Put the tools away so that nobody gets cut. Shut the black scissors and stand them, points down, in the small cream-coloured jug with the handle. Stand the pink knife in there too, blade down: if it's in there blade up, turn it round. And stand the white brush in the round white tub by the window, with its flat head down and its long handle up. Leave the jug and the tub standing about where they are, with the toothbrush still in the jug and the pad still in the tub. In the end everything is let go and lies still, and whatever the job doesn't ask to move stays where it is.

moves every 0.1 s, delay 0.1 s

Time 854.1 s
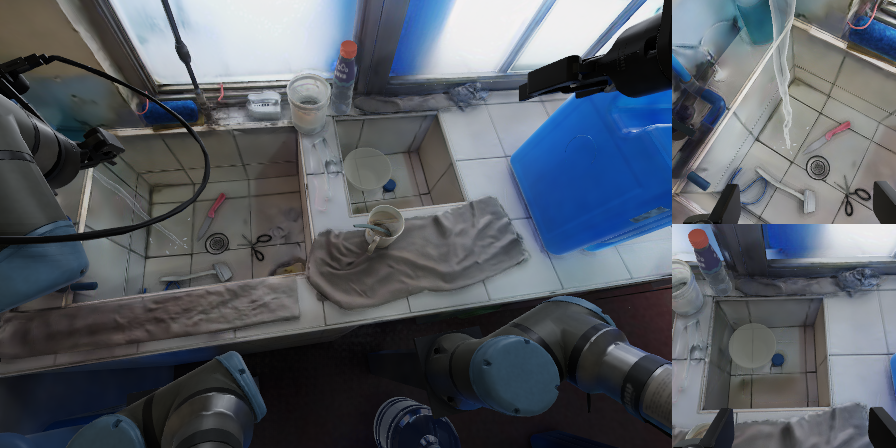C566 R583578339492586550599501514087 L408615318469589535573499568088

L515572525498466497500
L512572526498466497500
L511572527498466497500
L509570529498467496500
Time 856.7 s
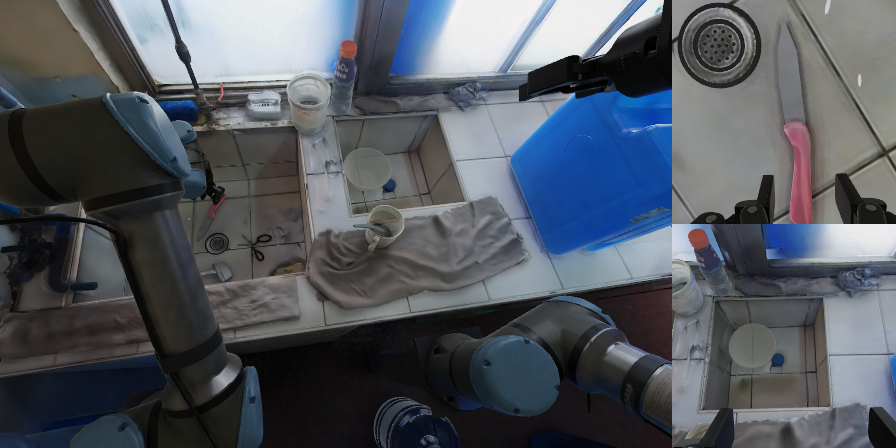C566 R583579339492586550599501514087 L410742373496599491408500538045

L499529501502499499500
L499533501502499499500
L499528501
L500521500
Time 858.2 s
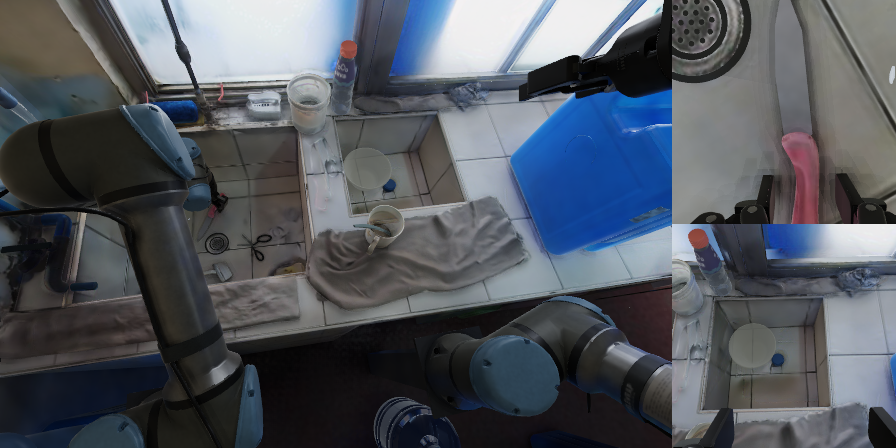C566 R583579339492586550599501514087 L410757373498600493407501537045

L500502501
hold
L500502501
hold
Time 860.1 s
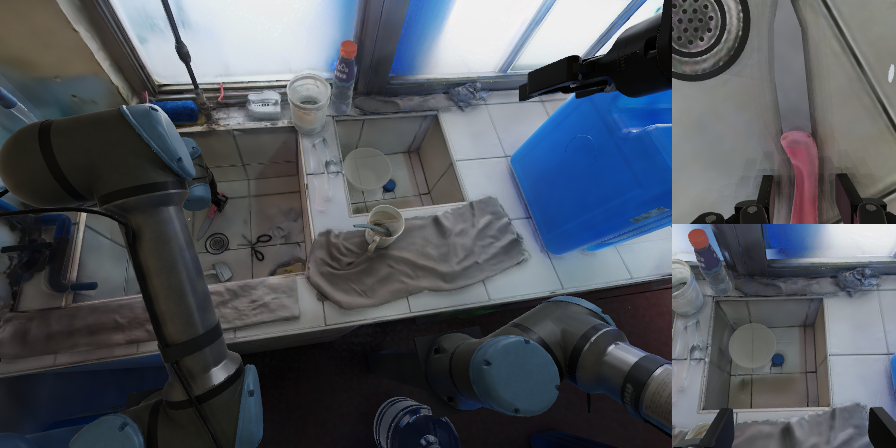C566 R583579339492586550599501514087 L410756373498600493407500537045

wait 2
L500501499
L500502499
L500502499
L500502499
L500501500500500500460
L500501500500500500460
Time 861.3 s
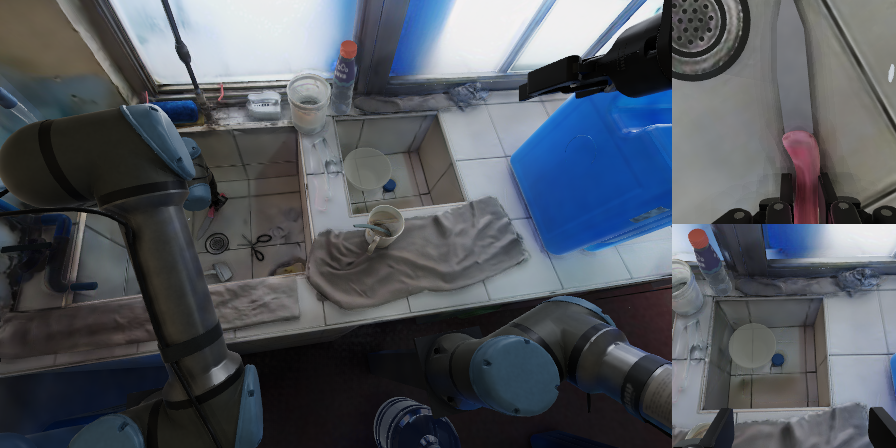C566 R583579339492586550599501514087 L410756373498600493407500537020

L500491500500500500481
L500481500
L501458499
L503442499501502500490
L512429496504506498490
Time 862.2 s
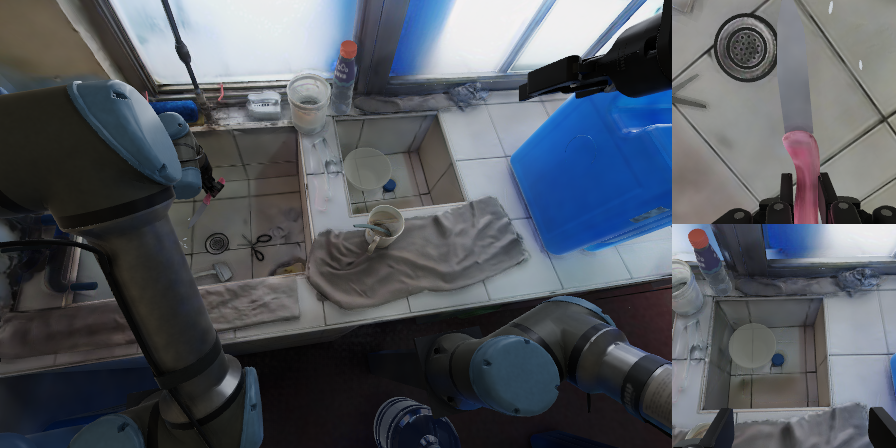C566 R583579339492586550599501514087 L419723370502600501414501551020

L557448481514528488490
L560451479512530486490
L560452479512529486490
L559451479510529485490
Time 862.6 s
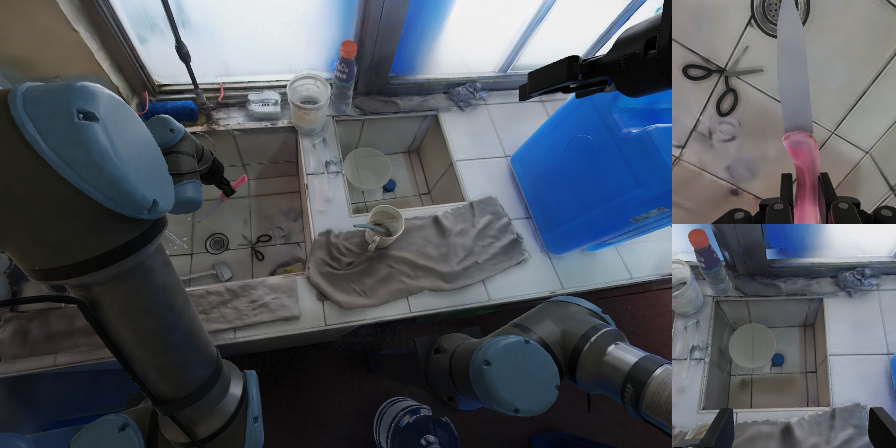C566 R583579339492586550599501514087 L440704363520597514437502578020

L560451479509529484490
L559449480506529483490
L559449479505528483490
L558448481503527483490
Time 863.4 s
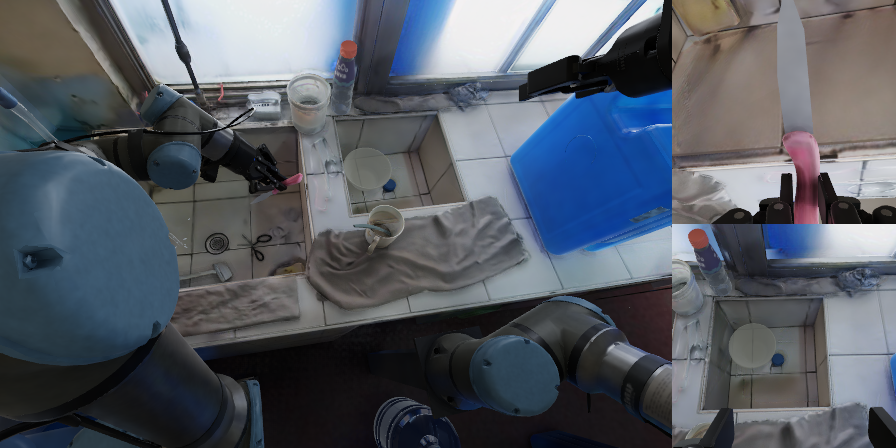C566 R583579339492586550599501514087 L483668349565576494505504600020

L556446482496527484490
L555446482494527484490
L555446482493526484490
L555446482491526485490
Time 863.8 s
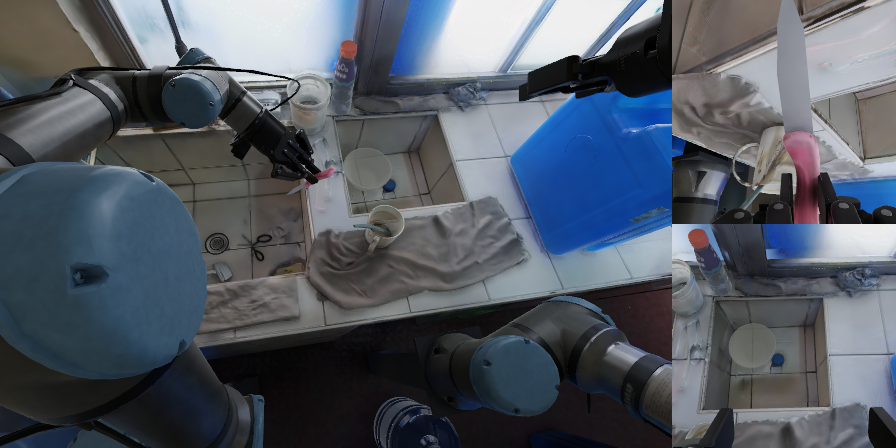C566 R583579339492586550599501514087 L503648342572560466539505592020

L555447482490526486490
L551449484490525488490
L548452484490523490490
L535464488492517493490
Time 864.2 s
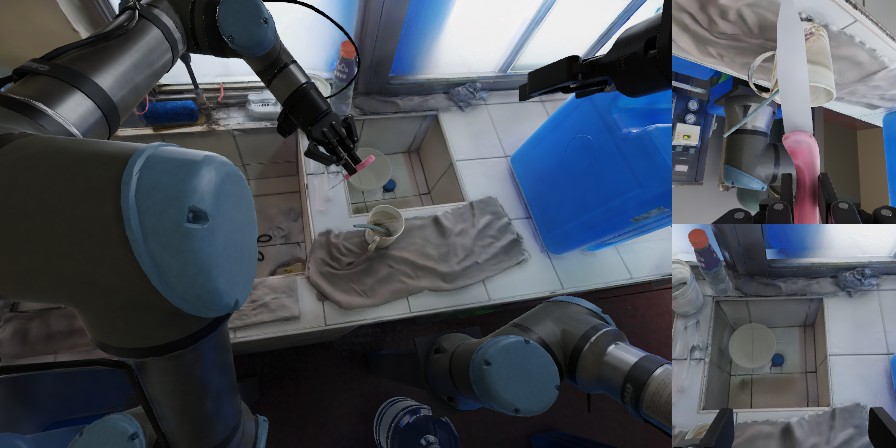C566 R583579339492586550599501514087 L523629336565542437567506574020

L526474491494512495490
L511489496497506498490
L505495498
hold
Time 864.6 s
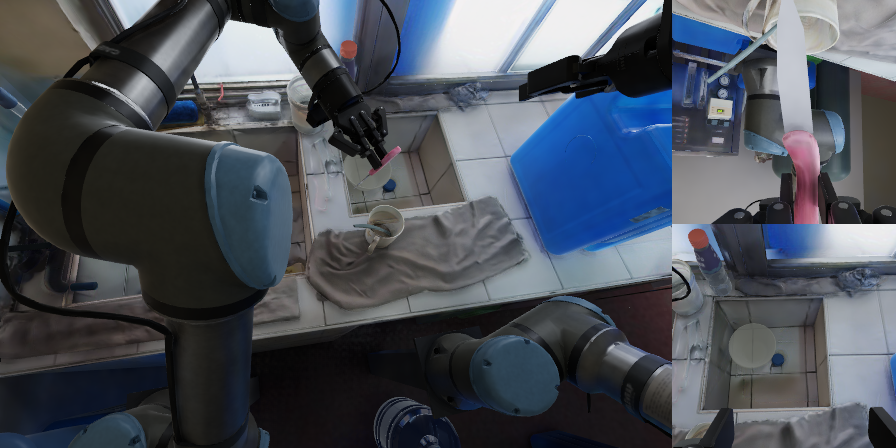C566 R583579339492586550599501514087 L531620334558534426577507563020

hold
hold
L502499497499504499490
L503499495498507498490
L508498489495516495490
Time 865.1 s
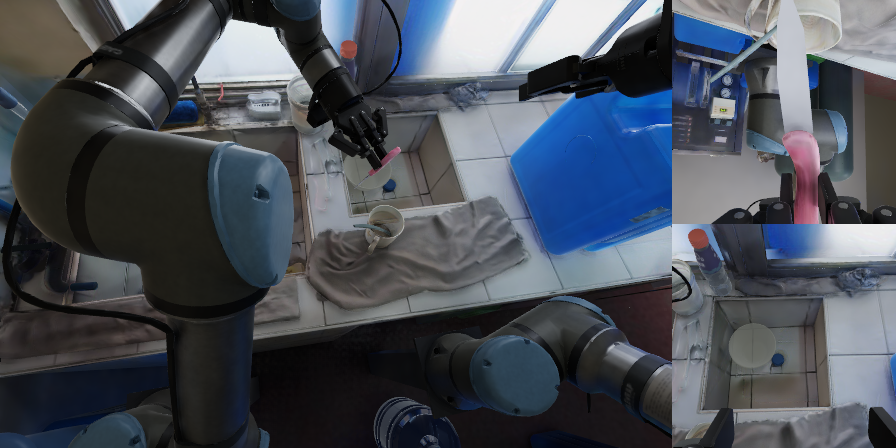C566 R583579339492586550599501514087 L531620333556533424579507561019

L510497484492522494490
L517496475490528493490
L521496469489529493490
L530502460492520496490
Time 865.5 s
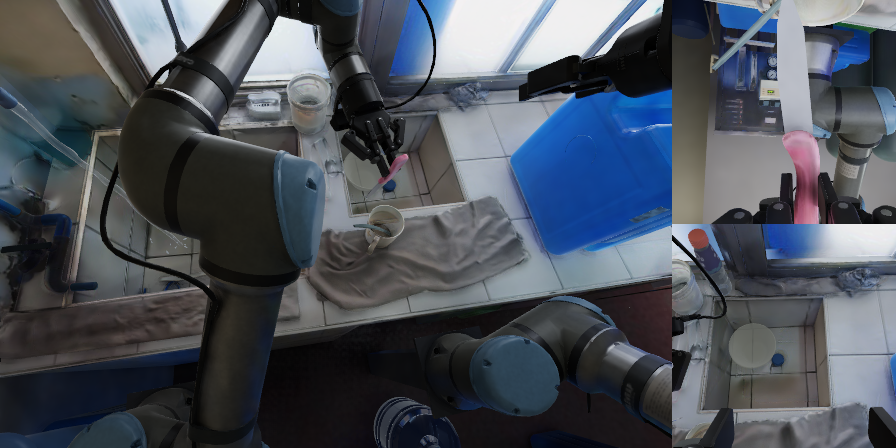C566 R583579339492586550599501514087 L536619327534521409593505536019

L535508456495510499490
L527524468498501504490
L517534484499499506490
L507543497499498507490
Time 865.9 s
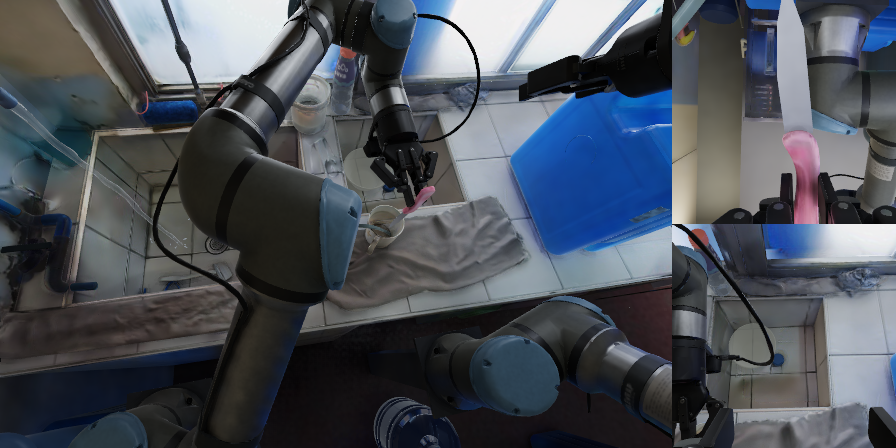C566 R583579339492586550599501514087 L546624314522515404597507523019

L505545499498499507490
L503538501498499506490
L502530500499500505490
L502521500499499504490
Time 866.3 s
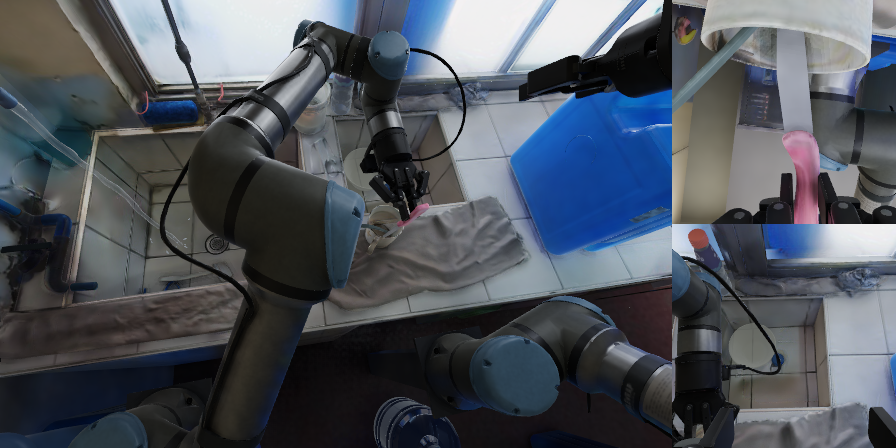C566 R583579339492586550599501514087 L548638313523515404596515525019

L502519500499500503490
L501512500
L500506500
hold
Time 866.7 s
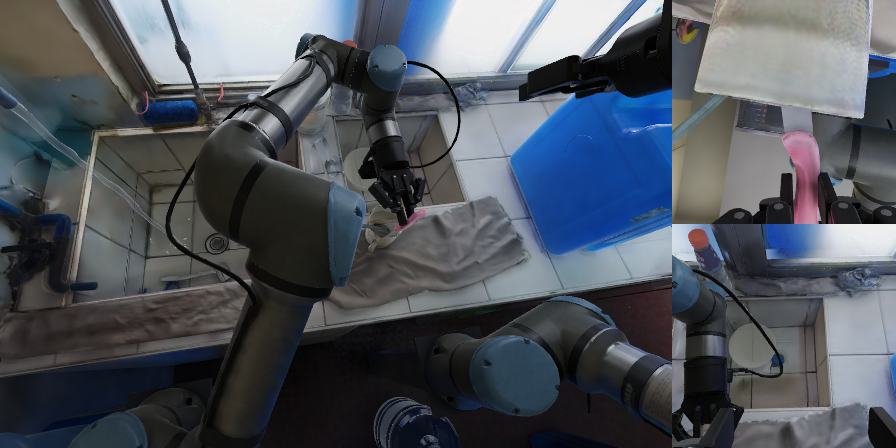C566 R583579339492586550599501514087 L549644314522515404595519525019

hold
L500500500500500500540
L500500500500500500540
L500500500500500500540
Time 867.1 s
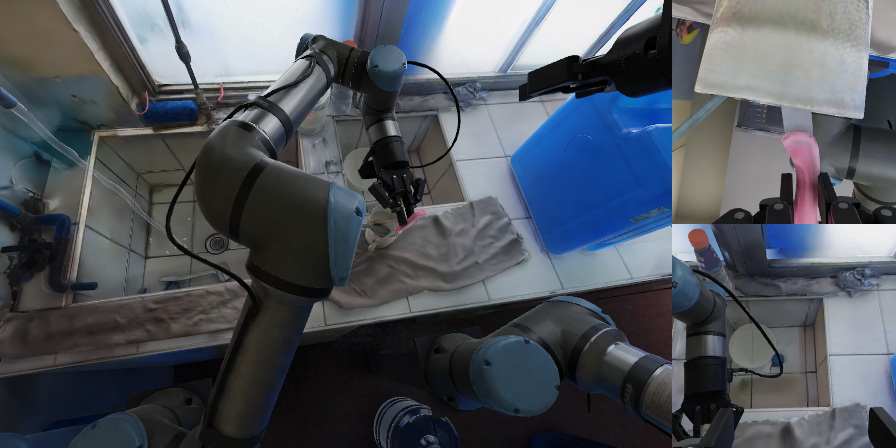C566 R583579339492586550599501514087 L549644314522515404595519525024

L500500500500500500532
L500500500500500500520
L500500500500500500508
hold
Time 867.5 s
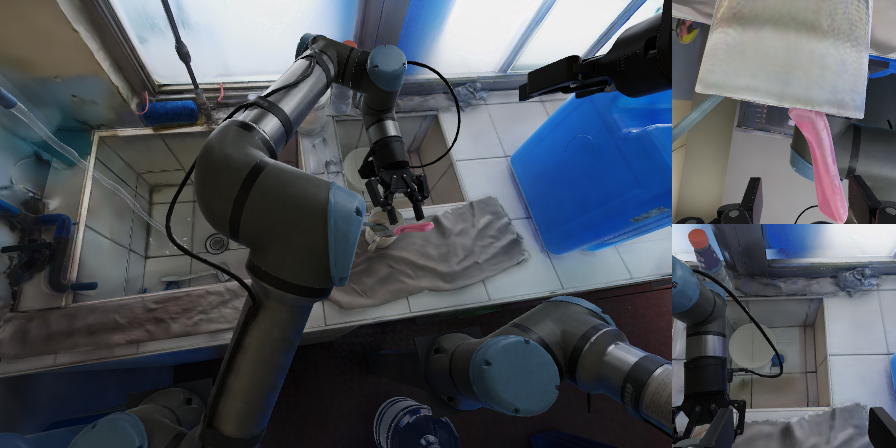C566 R583579339492586550599501514087 L549644314522515404595519525061

hold
L498497509
L496494518
L482495534503496501500
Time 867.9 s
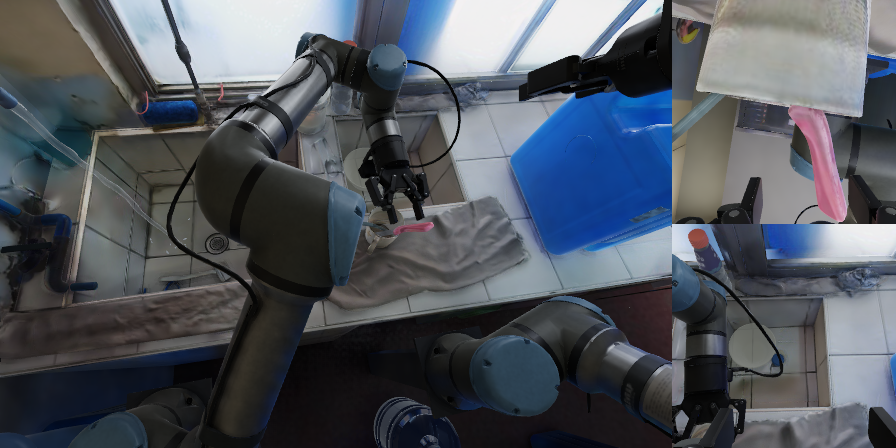C566 R583579339492586550599501514087 L548643315522515404595519525061

L470498542505492501500
L449511535510484502500
L439520521514479503500
L430527509516475505500
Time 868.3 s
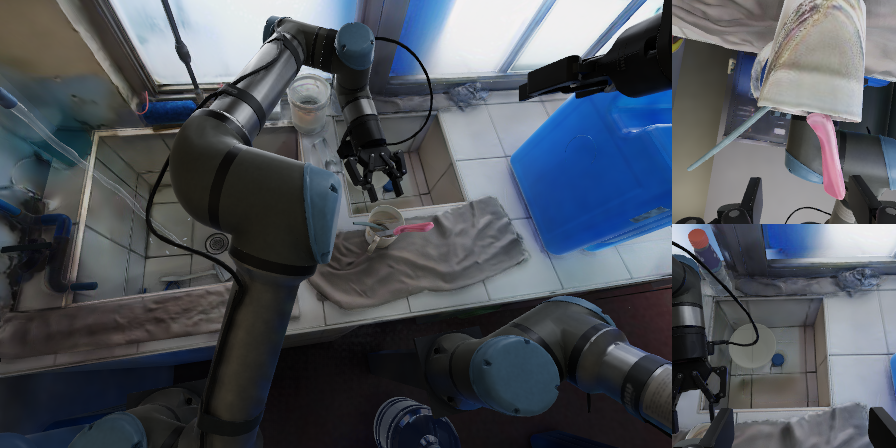C566 R583579339492586550599501514087 L536646327534523409591518538061

L431528509516475506500
L430529508515475507500
L430530509515475508500
L431531509514476510500
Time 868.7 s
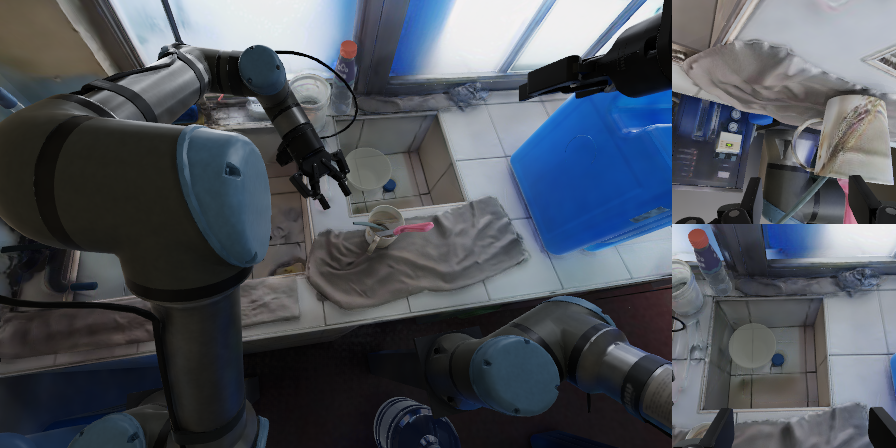C566 R583579339492586550599501514087 L510657330557543430572514568061

L432533509514477512500
L434538509514479514500
L436542509514480515500
L440548508513483517500
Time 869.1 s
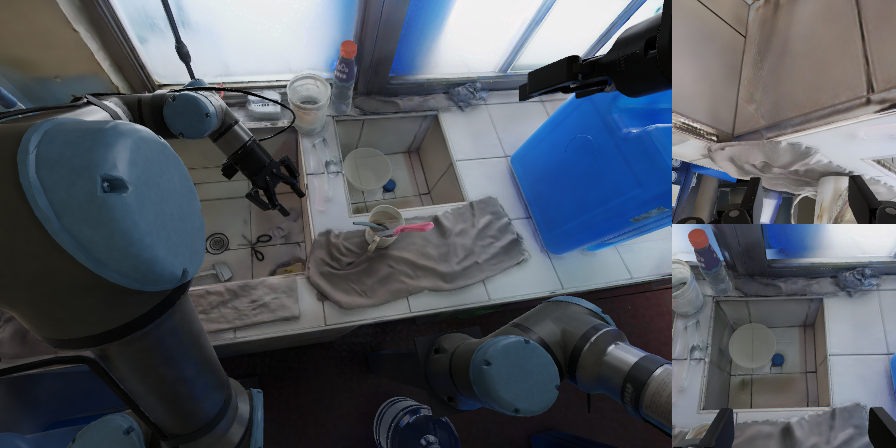C566 R583579339492586550599501514087 L486670333565563457548509587061

L443552507512486518500
L448557507511489520485
L451560507511491521485
L458566506510494522486
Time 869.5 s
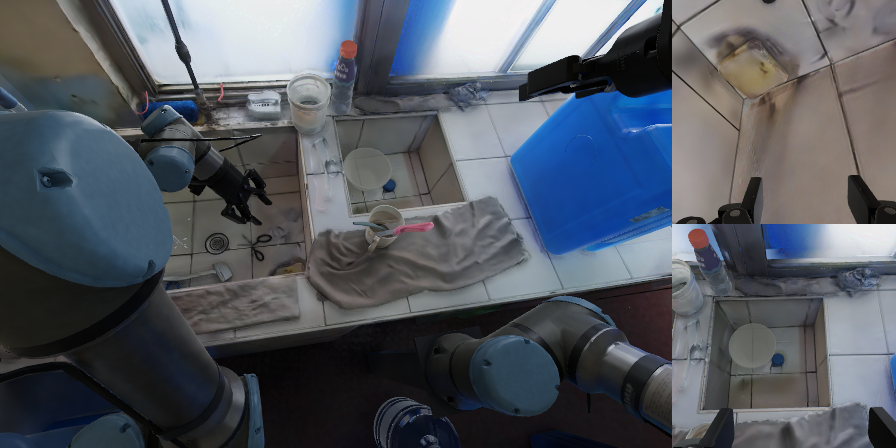C566 R583579339492586550599501514087 L465690336553583479531504595054

L462569505509497522500
L469572504509500523500
L472572504509502523500
L479570503508504522500
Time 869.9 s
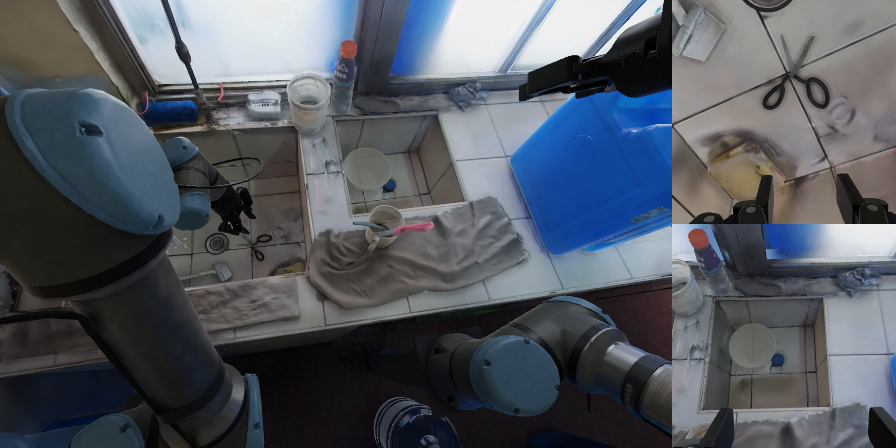C566 R583579339492586550599501514087 L452715338527596492527501596046

L482567503507505521500
L488550501505504516500
L491536501504503512500
L496515501502502505500
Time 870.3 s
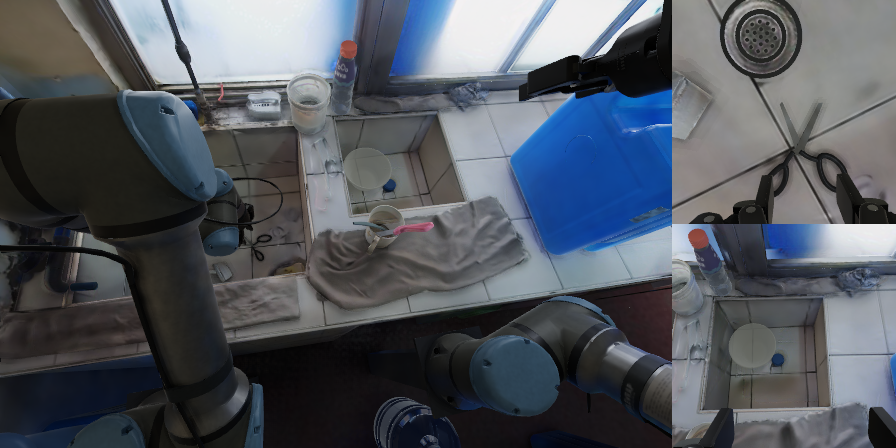C566 R583579339492586550599501514087 L445737339503600499532500595046

L499507501
hold
hold
hold
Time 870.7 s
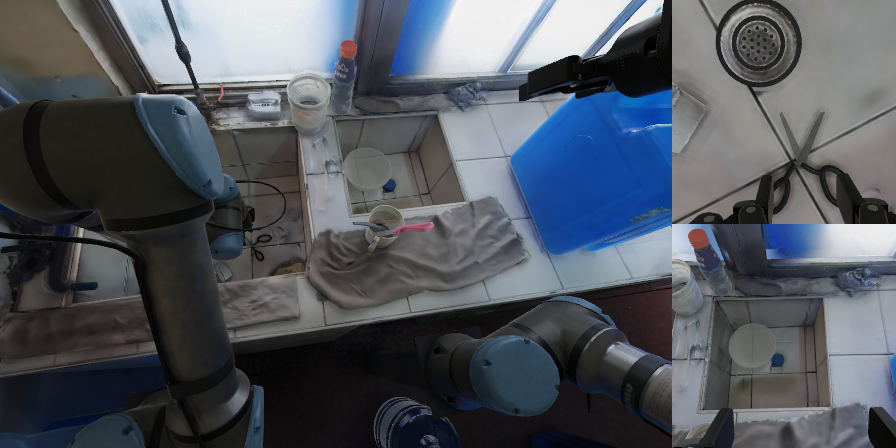C566 R583579339492586550599501514087 L445740339500600500533500594046

L497509502
L494519503
L491533504
L490538504
L493534503
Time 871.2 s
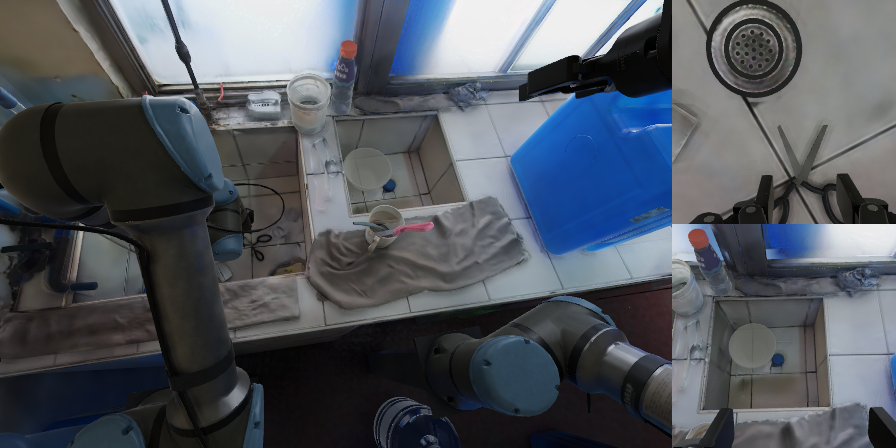C566 R583579339492586550599501514087 L443748340500600500533500594046

L497525501
L500512500
L500505500
hold
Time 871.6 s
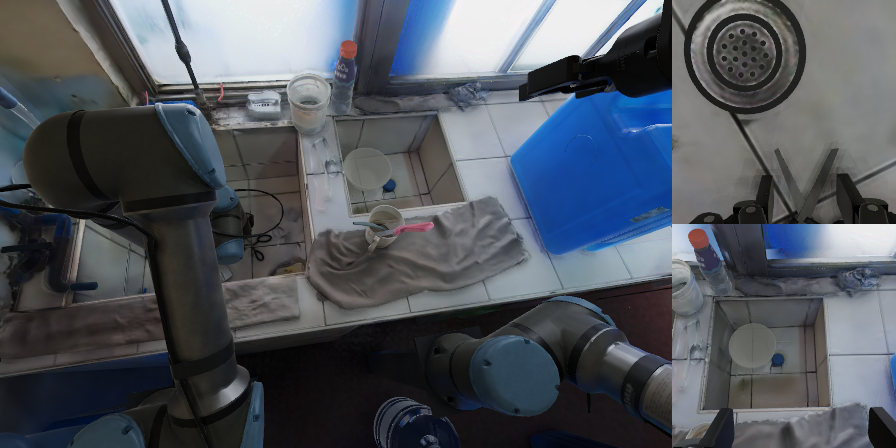C566 R583579339492586550599501514087 L441756340500600500533500594046

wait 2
L500501500
L500502500
L500503500
L500502500
L500502500
L500502500
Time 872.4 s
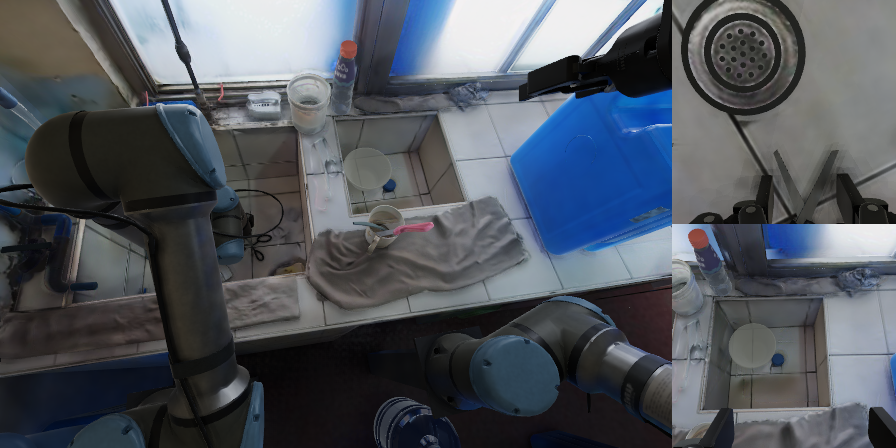C566 R583579339492586550599501514087 L441756341500600500533500594046

L500503500
L500502500
L500502500
L500502500
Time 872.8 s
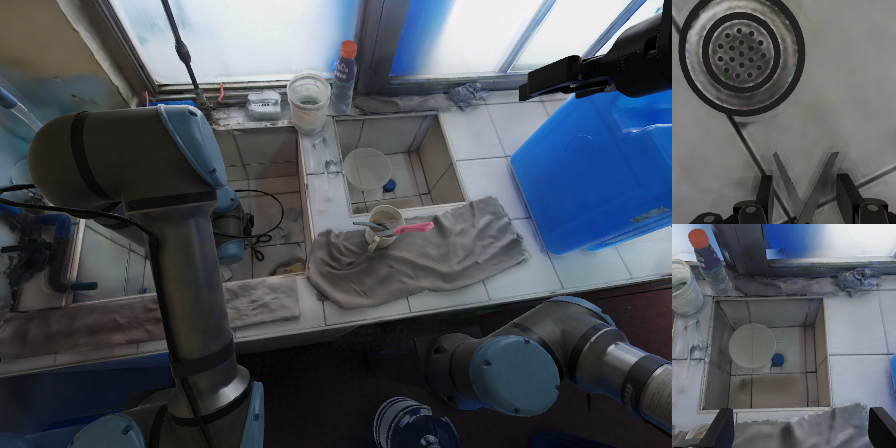C566 R583579339492586550599501514087 L441757341500600500533500594046

L500503499
L500503499
L500500500
L500500500
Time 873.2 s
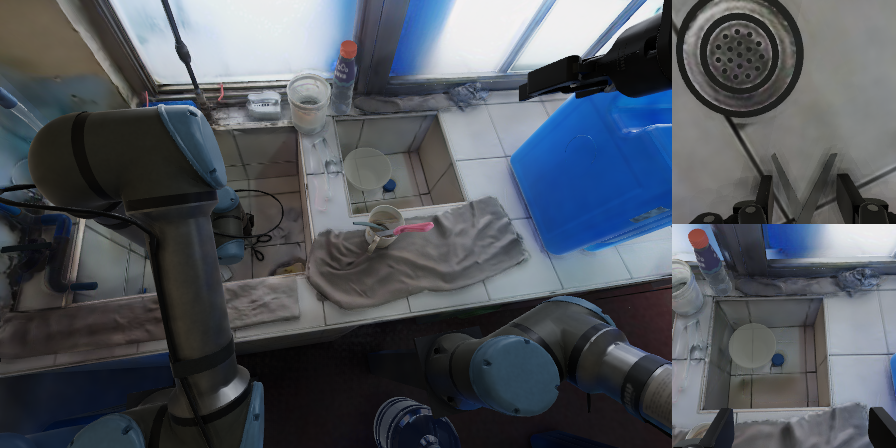C566 R583579339492586550599501514087 L441757341500600500533500594046

hold
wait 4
L500498500
hold
hold
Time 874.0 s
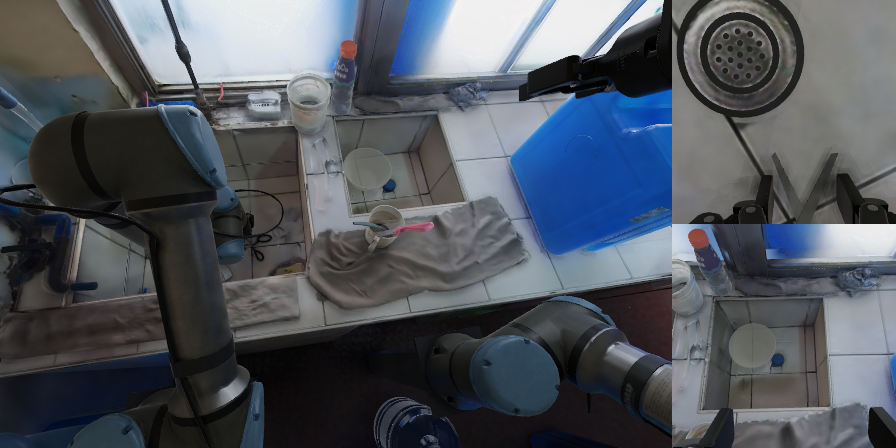C566 R583579339492586550599501514087 L441757341500600500533500594046

hold
hold
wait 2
L500499500500500500464
L500499500500500500464
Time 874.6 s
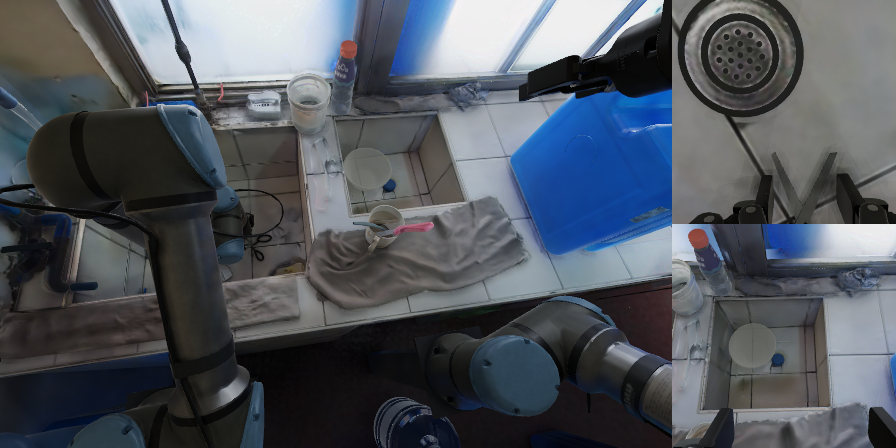C566 R583579339492586550599501514087 L441757341500600500533500594046

L500500500500500500465
L500500500500500500481
L500500500500500500495
hold
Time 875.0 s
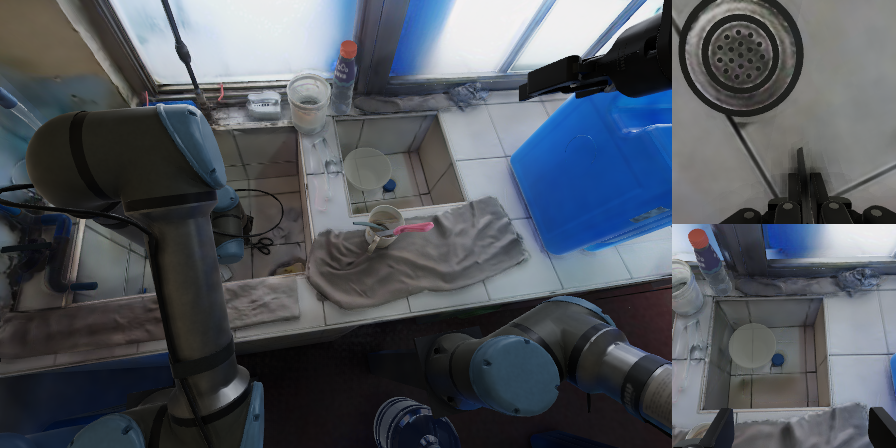C566 R583579339492586550599501514087 L441757341500600500533500594011

hold
hold
L500500500500500500540
L500500500500500500540
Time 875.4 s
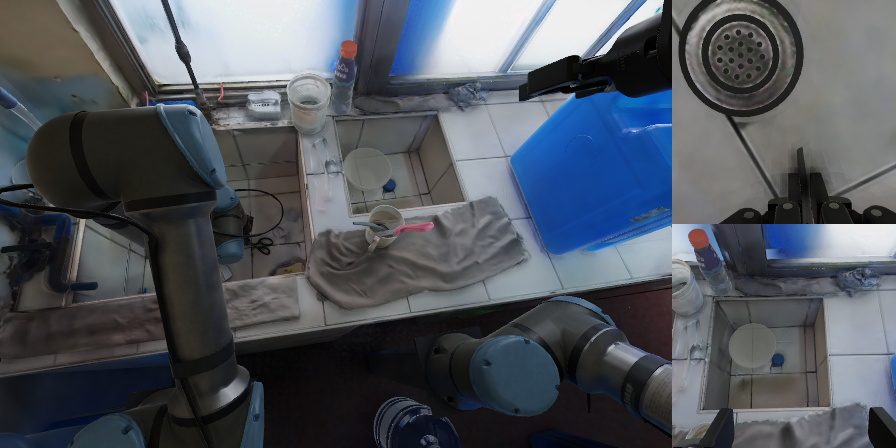C566 R583579339492586550599501514087 L441757341500600500533500594011

L507499499500498500540
L513499498500496500540
L522499496500493500540
L525500496500492500530
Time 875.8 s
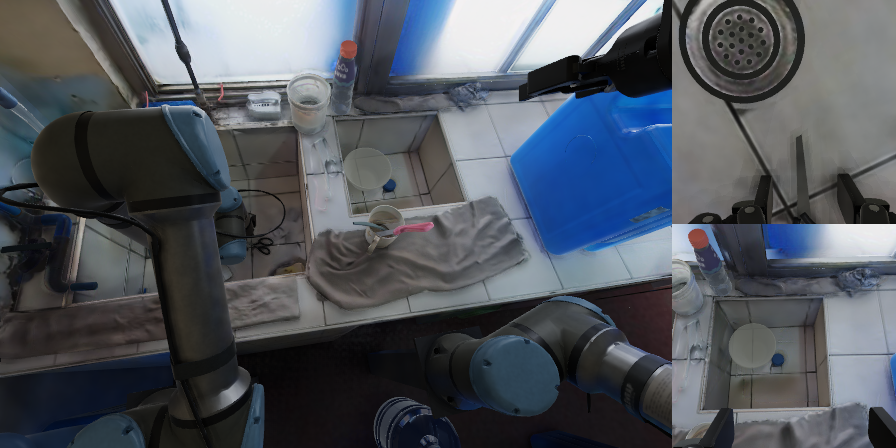C566 R583579339492586550599501514087 L444757340500600500530500595053

L528501496501491500518
L529503496501491500506
L526504496500492499500
L523505495499493499500
